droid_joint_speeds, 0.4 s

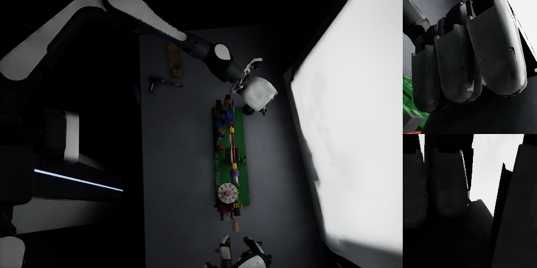R joints -51 -45 59 26 36 -35, 451 -238 139, 8 86 -51, -100 10 0, 34, tips 33 102 70, 35 42 75, 22 72 5, 35 72 -11, 51 70 -24. L joints 26 -74 97 77 -19 19, 594 219 96, -8 -7 -99, 68 -74 0, 40, tips 36 -104 74, 37 -38 75, 19 -71 12, 34 -70 -2, 41 -78 -26. Camera 358 -130 866, 3 29 -96, 99 -11 0

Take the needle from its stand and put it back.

[0.00, 0.00, 0.00, 0.00, 0.00, 0.00, 0.58, 0.000, 0.000, 0.000, 0.000, 0.000, 0.000, 0.000, 0.000, 0.000, 0.000, 0.000, 0.000, 0.000, 0.000, 0.000, 0.07, -0.04, 0.06, -0.22, -0.04, 0.20, 0.59, 0.000, 0.000, 0.000, 0.000, 0.000, 0.000, 0.000, 0.000, 0.000, 0.000, 0.000, 0.000, 0.000, 0.000, 0.000]
